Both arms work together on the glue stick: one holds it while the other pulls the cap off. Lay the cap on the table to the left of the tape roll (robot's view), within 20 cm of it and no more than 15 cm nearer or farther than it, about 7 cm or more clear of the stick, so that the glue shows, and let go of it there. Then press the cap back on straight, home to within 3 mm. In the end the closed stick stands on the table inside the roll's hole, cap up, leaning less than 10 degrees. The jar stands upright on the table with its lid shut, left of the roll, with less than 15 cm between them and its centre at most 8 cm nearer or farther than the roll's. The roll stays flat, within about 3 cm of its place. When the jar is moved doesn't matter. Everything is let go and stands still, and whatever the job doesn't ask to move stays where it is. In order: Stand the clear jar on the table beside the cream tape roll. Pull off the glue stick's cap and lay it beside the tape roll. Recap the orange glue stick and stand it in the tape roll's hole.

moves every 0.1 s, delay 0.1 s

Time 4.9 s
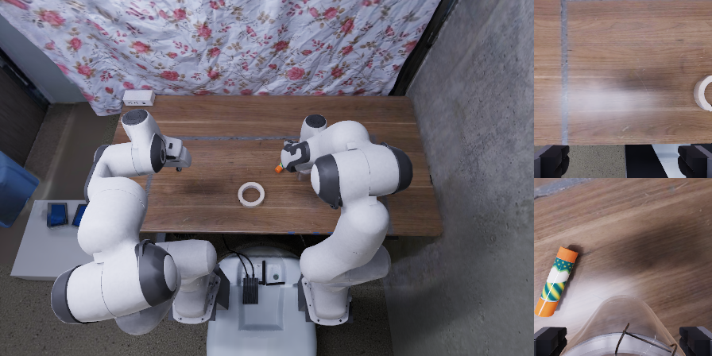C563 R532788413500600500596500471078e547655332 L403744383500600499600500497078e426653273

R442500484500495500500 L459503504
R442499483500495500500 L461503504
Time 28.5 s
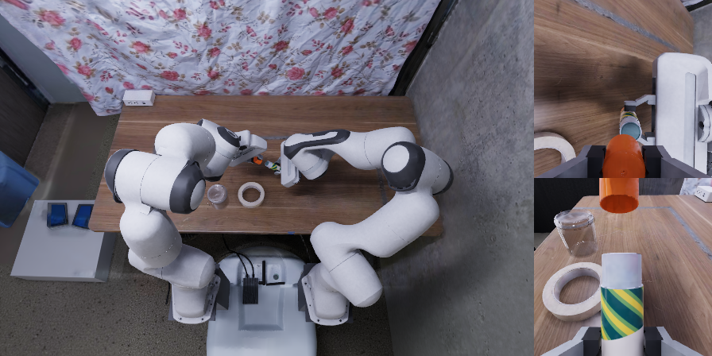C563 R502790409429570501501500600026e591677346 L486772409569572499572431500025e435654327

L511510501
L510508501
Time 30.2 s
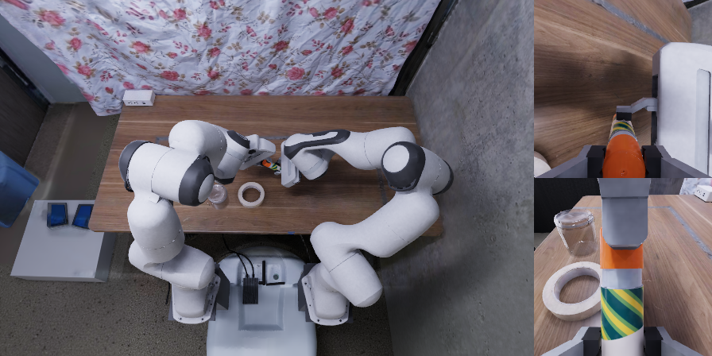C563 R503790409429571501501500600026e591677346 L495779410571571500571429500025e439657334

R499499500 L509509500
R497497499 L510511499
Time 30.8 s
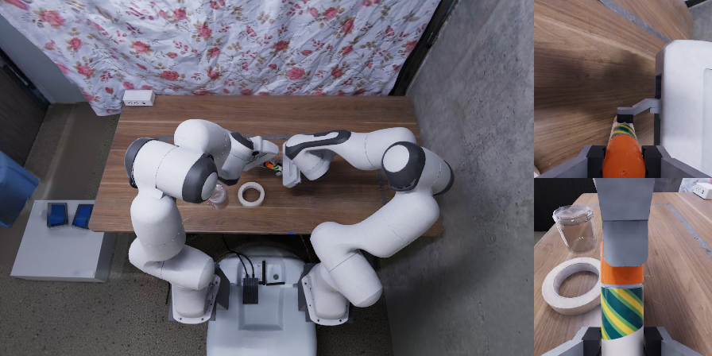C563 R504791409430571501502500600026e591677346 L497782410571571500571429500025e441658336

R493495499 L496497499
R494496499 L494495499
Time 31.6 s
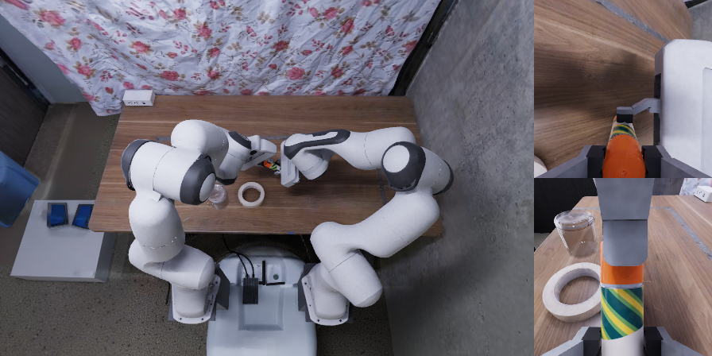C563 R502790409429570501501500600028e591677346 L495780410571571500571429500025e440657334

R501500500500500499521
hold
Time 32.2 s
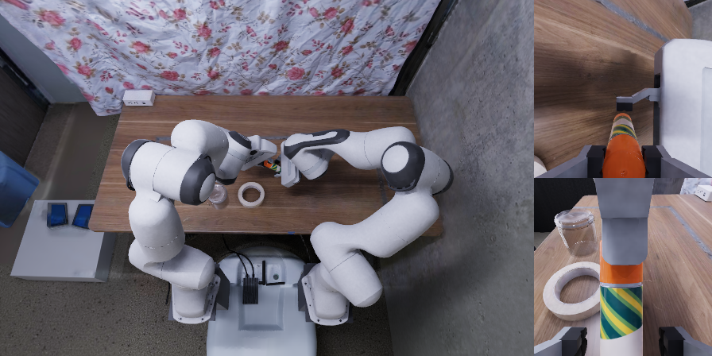C563 R503790409429571501501500600050e591676346 L495780409571571499571429500025e440657334

hold
R506495500
R511489500
R519480499 L495501495500500506490
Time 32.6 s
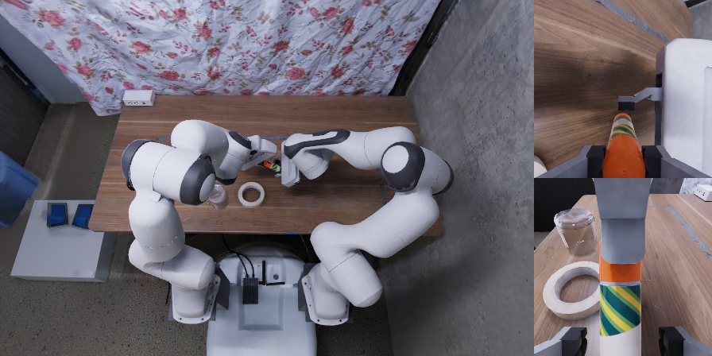C563 R504789409430571501501500600050e591675344 L495780410571571499571429500025e440657334

R524477499 L491501490500500512490
R529476498 L487499483500500518490
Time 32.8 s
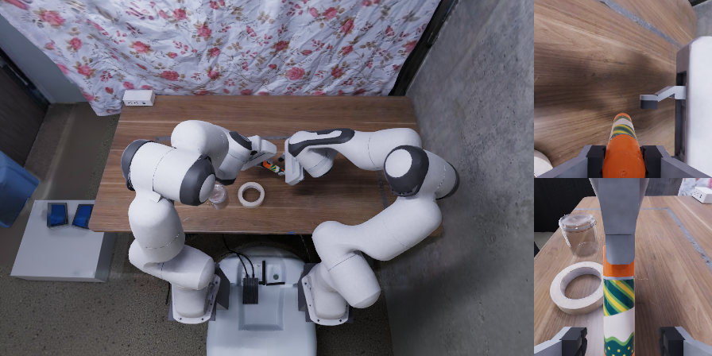C563 R508785409430571501501500600050e591672340 L494781409566575500575434500025e440657333

R531477498 L485499480500500521490
R535479498 L481500479500500524490
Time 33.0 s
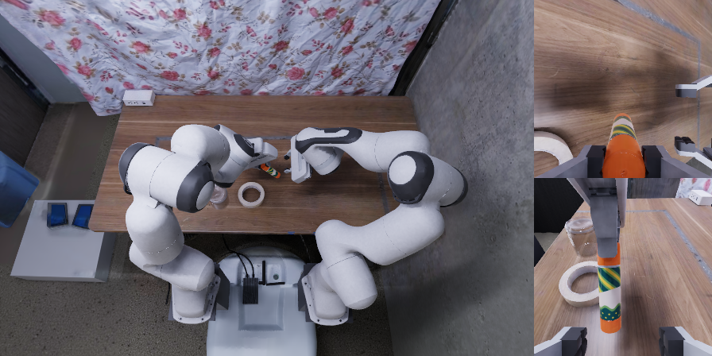C563 R514780409430571501501500600050e592668333 L491780405556583500583444499025e440655329

R537481499 L481500479500500525490
R533484499 L480500479499500525490
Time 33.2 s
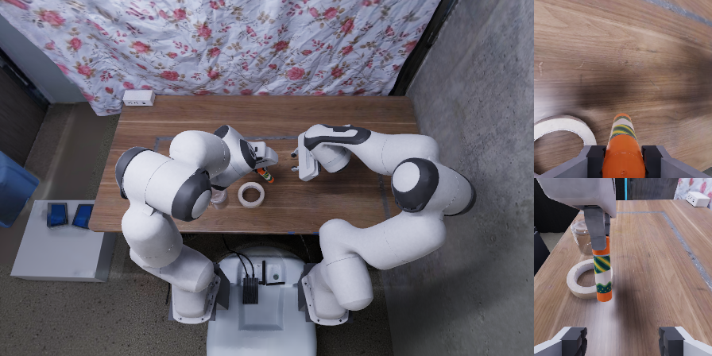C563 R521776409430571501501500600050e592665327 L488781401540591500591460499025e439653324

R526486499 L479500479499500525490
R512493499 L480504482500499522490
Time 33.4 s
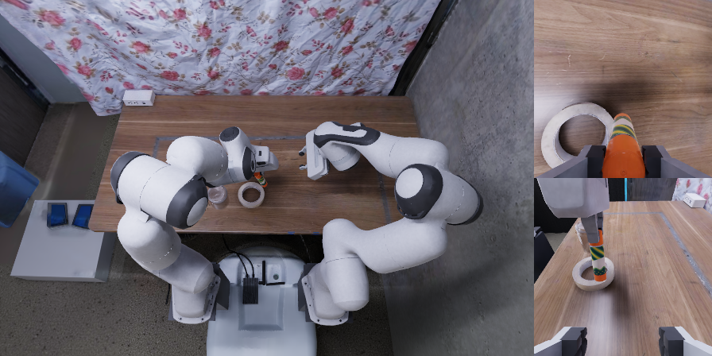C563 R528773409430571501501500600050e592664322 L484781396524597500597476499025e438652320

R503498499 L482507484500499519490
L488515487500500512490
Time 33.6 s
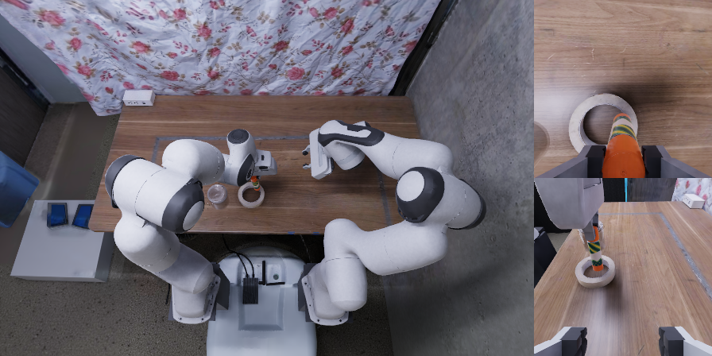C563 R530772409429571501501500600050e592663320 L480781393509600500600491499025e436651318

L492518492500500507490
L495521496
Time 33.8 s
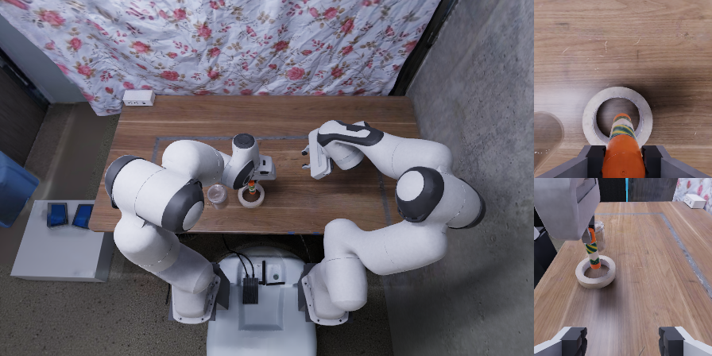C563 R530772409430571501501500600050e592663320 L478784390501600500600499499025e437651319

L497520498
L498514500
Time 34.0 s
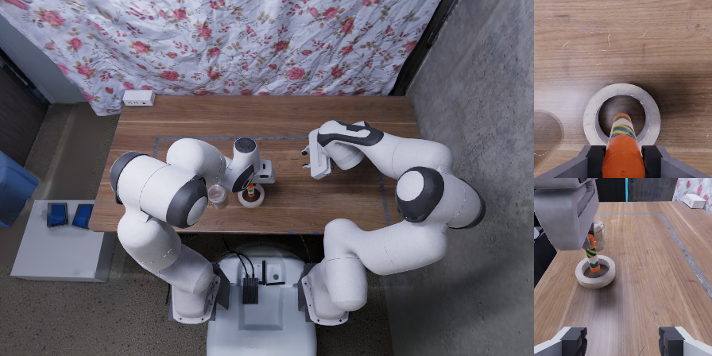C563 R530772409430571501501500600050e592663320 L477788389500600500600500499025e438652322

L499510500
L499507500
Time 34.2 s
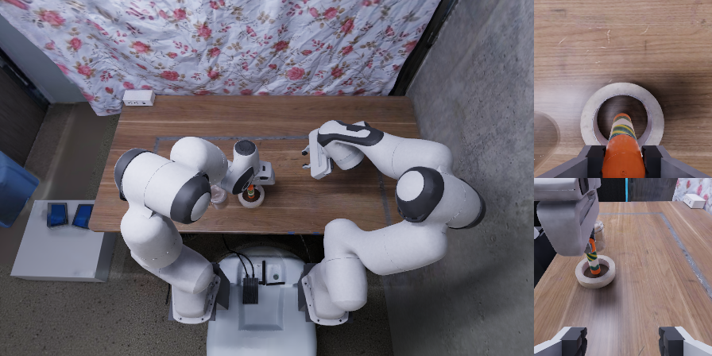C563 R530772409430571501501500600050e592663320 L477791389500600500600500500025e439653324

L499506500
L499504501
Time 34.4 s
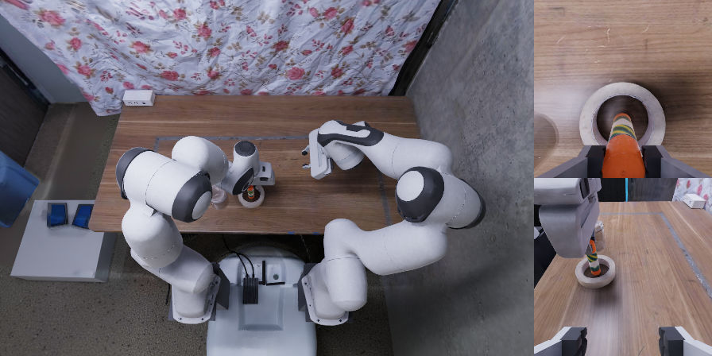C563 R530772409430571501501500600050e592663320 L477792389500600500600500500025e440654325

L499502501
hold
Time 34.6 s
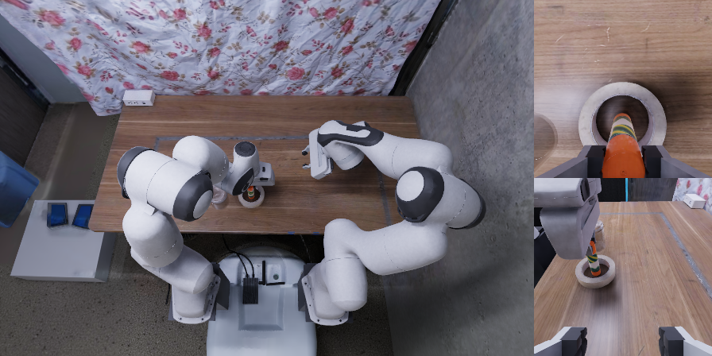C563 R530772409430571501501500600050e592663320 L477793389500600500600500500025e440654325

hold
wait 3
L500501500500500500526
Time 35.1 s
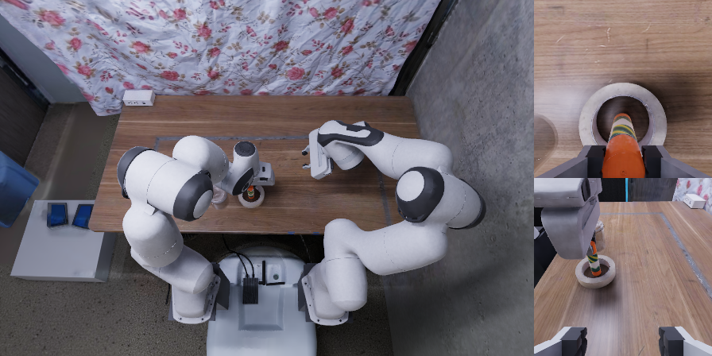C563 R530772409430571501501500600050e592663320 L477793389500600500600500500025e440654326

L500501500500500500526
L500500500500500500522
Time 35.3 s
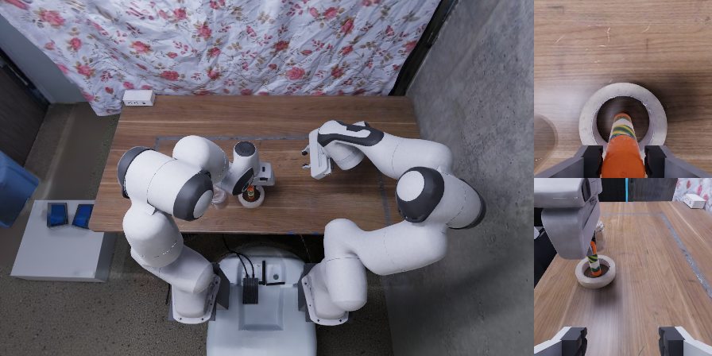C563 R530772409430571501501500600050e592663320 L476793389500600500600500500040e440654326

hold
hold
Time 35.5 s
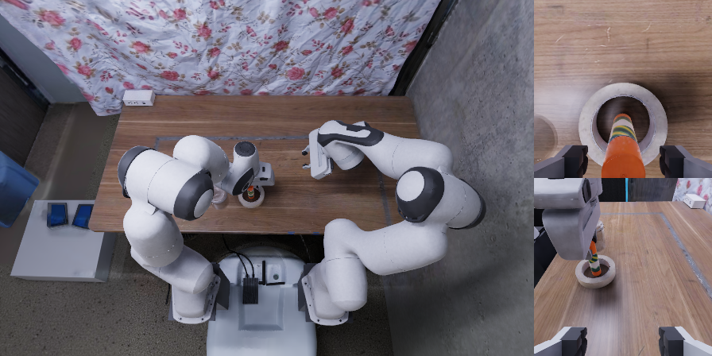C563 R530772409430571501501500600050e592663320 L477793389500600500600500500051e440654326

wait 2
L500491499
L500483499
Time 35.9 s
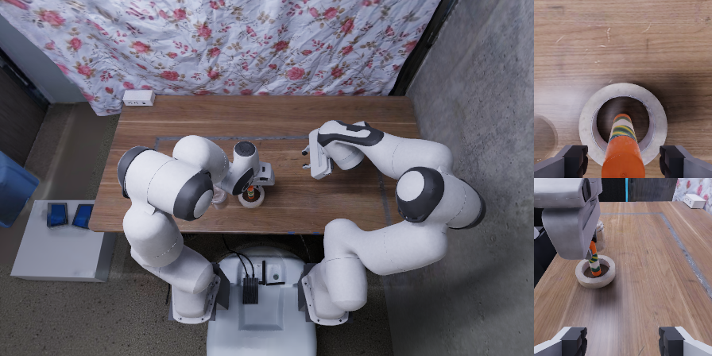C563 R530772409430571501501500600050e592663320 L477792389500600500600500500051e440654325

L500472499
L500468499
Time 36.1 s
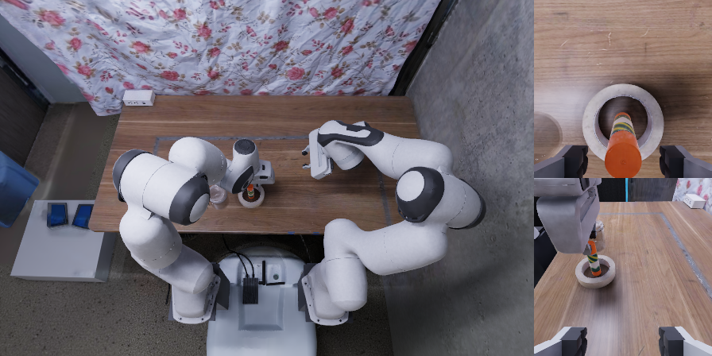C563 R530772409430571501501500600050e592663320 L476788389500600501600500499051e438652321

L500466499
L501466499
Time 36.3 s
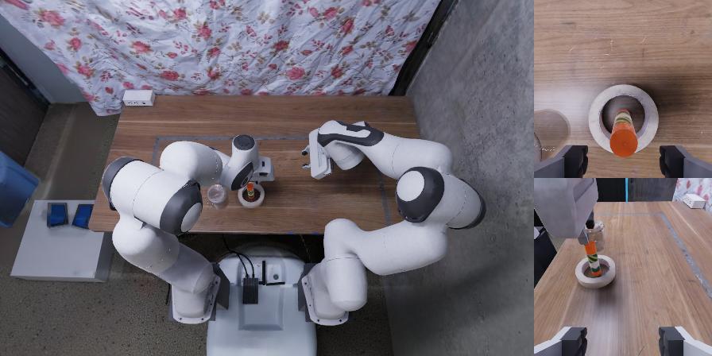C563 R530772409430571501501500600050e592663320 L476781389500600501600500499051e435651316

L501472499
L501478500
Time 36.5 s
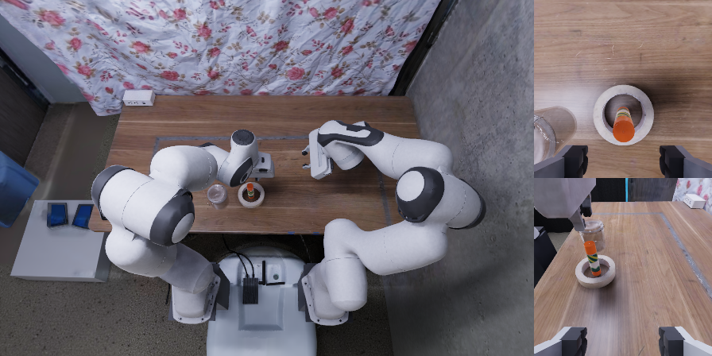C563 R530772409430571501501500600050e592663320 L476774389500600501600500499051e432649310

L501490500
L501498500
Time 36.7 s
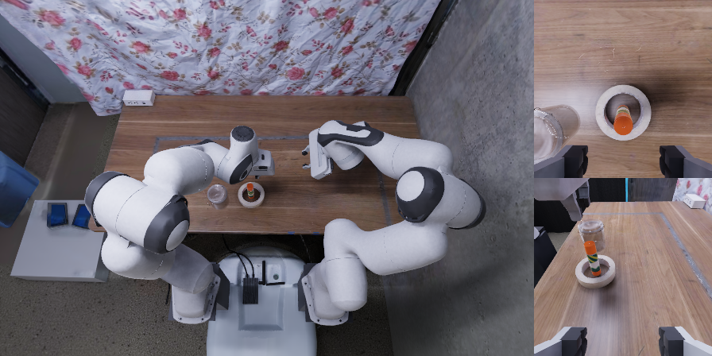C563 R530772409430571501501500600050e592663320 L476770389500600501600500499051e430649307

L501502500
hold
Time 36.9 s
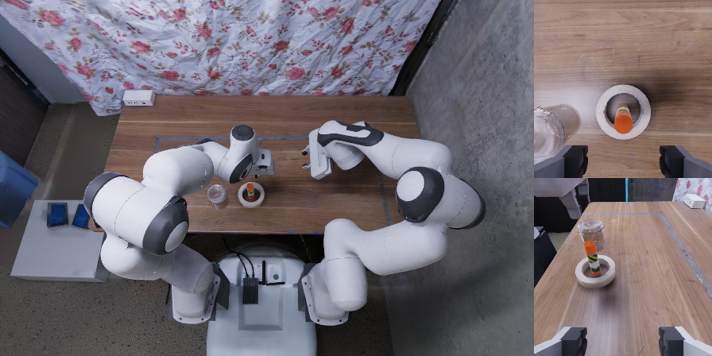C563 R530772409430571501501500600050e592663320 L476770389500600500600500499051e430649307

hold
hold
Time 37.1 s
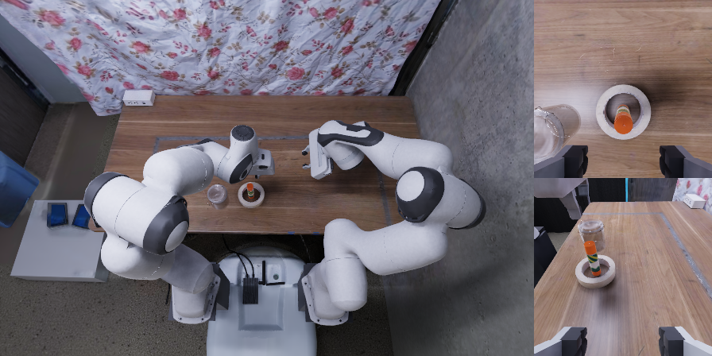C563 R530772409430571501501500600050e592663320 L476770389500600500600500499051e430649307

hold
hold
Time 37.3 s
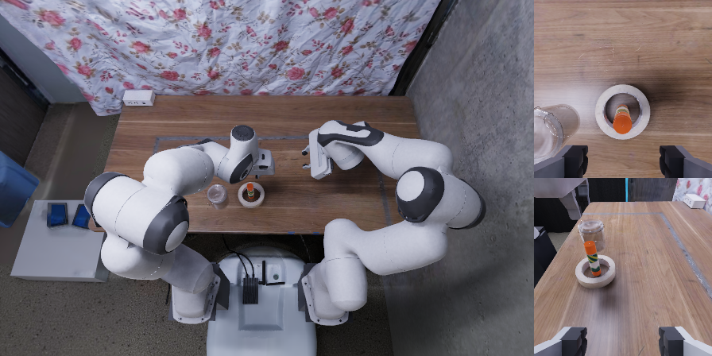C563 R530772409430571501501500600050e592663320 L477770389500600500600500500051e430649307

hold
hold
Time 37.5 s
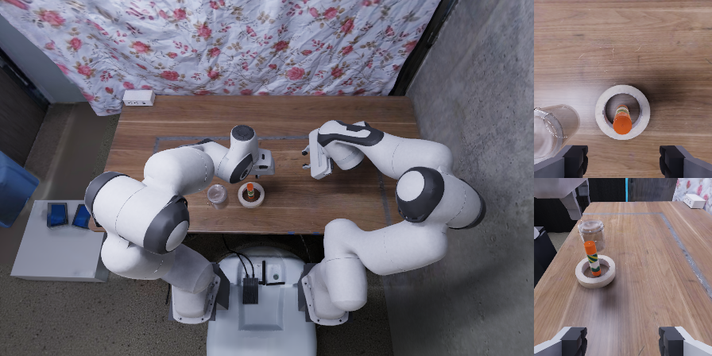C563 R530772409430571501501500600050e592663320 L477770389500600500600500500051e430649307

hold
hold
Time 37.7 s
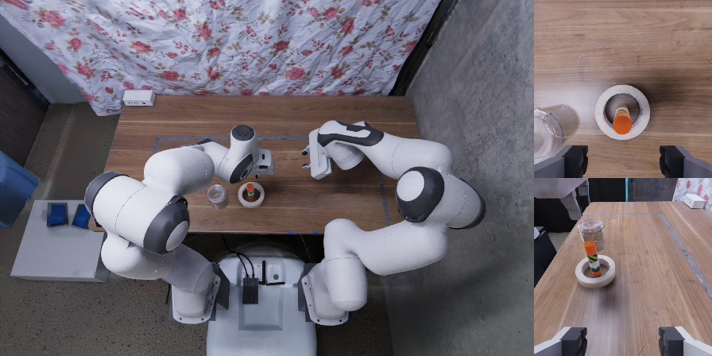C563 R530772409430571501501500600050e592663320 L477770389500600500600500500051e430649307

hold
hold
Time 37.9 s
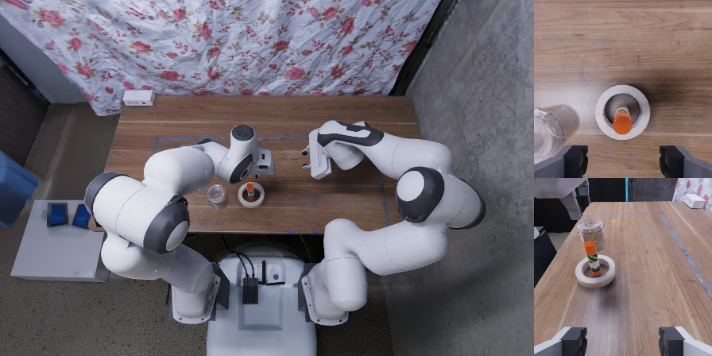C563 R530772409430571501501500600050e592663320 L477770389500600500600500500051e430649307

hold
hold
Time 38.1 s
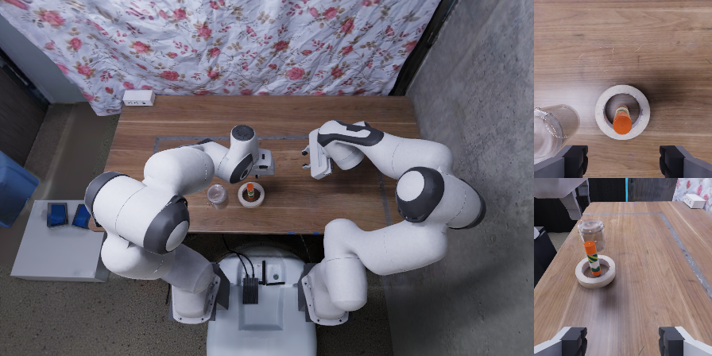C563 R530772409430571501501500600050e592663320 L477770389500600500600500500051e430649307

hold
hold
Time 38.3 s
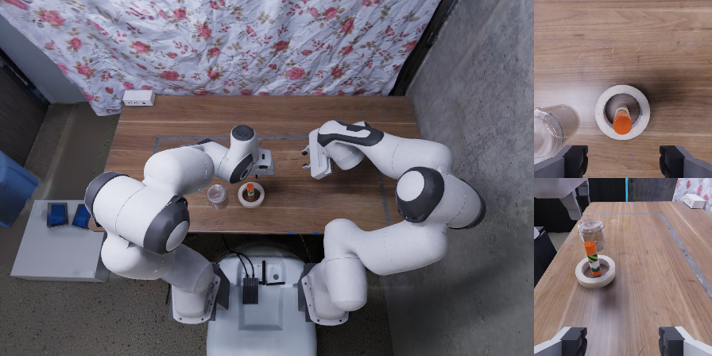C563 R530772409430571501501500600050e592663320 L477770389500600500600500500051e430649307

hold
hold
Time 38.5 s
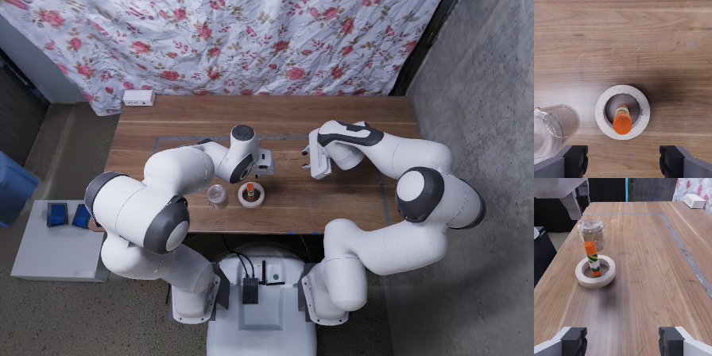C563 R530772409430571501501500600050e592663320 L477770389500600500600500500051e430649307

done
